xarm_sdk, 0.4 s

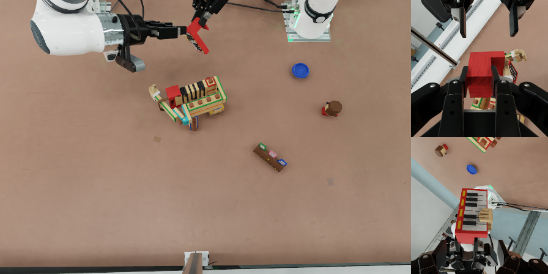R 341 -46 408, -41 80 -44, -62 -60 -50, 71. L 310 16 401, 79 -46 -41, -62 -58 -53, 32. Camera 885 16 1050, -32 2 -95, 1 100 2
right.set_servo_cartesian([341.2, -46.1, 407.7, -130.8, 48.2, -5.4])
right.set_gripper_position(684)
left.set_servo_cartesian([309.9, 16.2, 401.0, -127.9, -47.6, -90.2])
left.set_gripper_position(304)

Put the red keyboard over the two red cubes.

right.set_servo_cartesian([338.5, -28.5, 395.5, -132.4, 49.1, -6.9])
right.set_gripper_position(678)
left.set_servo_cartesian([309.9, 16.1, 401.0, -127.8, -47.5, -90.3])
left.set_gripper_position(4)
